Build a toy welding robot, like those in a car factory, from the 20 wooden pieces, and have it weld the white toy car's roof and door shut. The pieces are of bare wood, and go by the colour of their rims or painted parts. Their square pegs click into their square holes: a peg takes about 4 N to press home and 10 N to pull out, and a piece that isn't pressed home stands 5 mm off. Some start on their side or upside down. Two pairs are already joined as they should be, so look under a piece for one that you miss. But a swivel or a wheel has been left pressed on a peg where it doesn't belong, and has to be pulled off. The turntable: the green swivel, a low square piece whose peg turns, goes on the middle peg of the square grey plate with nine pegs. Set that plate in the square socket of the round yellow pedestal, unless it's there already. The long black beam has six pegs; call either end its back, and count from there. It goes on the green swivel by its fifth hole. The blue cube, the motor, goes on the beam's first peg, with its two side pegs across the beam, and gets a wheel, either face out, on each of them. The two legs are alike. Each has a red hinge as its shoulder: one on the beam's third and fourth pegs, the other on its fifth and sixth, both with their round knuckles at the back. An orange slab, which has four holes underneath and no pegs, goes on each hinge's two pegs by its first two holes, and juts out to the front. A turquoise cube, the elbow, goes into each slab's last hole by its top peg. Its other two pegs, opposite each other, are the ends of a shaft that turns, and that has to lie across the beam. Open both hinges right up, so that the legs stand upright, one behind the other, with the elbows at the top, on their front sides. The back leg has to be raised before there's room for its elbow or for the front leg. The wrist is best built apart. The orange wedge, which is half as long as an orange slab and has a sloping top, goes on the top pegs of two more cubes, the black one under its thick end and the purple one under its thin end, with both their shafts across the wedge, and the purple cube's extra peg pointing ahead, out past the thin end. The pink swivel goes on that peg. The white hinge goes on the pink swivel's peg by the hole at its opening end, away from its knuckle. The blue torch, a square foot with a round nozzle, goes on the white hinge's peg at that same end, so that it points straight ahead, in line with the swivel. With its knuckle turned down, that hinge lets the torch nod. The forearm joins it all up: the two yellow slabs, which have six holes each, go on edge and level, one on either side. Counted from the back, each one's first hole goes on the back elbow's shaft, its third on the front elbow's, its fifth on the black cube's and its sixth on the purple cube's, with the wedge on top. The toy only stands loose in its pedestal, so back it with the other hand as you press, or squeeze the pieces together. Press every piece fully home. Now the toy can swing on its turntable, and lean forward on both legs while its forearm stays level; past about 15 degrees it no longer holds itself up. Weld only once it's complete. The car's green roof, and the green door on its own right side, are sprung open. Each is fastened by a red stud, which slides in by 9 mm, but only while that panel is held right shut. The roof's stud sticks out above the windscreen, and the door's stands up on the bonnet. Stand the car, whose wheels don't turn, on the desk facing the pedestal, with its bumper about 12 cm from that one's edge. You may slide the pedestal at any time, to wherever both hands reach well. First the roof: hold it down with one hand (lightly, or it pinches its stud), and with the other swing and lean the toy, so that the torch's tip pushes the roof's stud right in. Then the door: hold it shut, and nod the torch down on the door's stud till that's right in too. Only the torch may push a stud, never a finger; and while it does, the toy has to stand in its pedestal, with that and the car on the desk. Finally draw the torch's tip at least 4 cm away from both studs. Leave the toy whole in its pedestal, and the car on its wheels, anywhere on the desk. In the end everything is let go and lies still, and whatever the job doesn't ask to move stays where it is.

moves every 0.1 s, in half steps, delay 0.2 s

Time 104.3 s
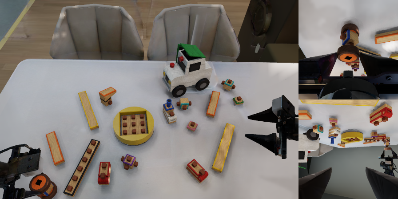C549 R567633343416542534462499408062 L423657311551586510480500598051

L499502506
L497502506
L496504503
L493508505
L493510505
L496512503
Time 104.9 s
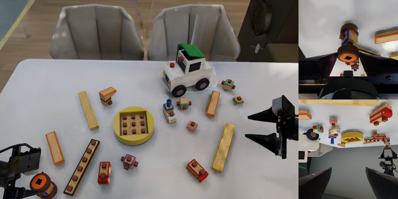C549 R567633343416542534462499408062 L423658311551586510480500598051

L496512503
L496508503
L495504505
L493504505
